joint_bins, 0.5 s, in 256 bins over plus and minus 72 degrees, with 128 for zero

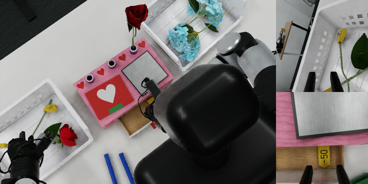R joints -55 -31 86 -109 -16 83 14, 212 -53 79, 31 -1 -95, -4 -100 0, 42. L joints -12 23 31 -85 71 55 -147, 392 394 163, 75 -30 -58, -66 -31 -69, 27. Camera 104 121 1354, 15 -11 -98, -60 -80 0

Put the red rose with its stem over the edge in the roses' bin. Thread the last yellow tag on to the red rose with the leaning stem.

128 128 128 128 128 128 128 119 123 128 121 129 125 128 134 79
